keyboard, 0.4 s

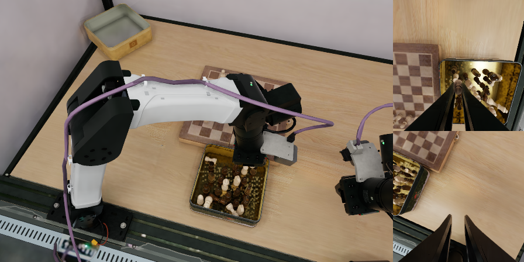R 317 591 217, -7 91 40, 99 0 16, 20. L 138 633 305, 22 97 -4, -21 1 -98, 10. Camera 725, 0 85 52, 100 0 0

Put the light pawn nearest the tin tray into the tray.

R> x1 L> d1 f6 s1 x10
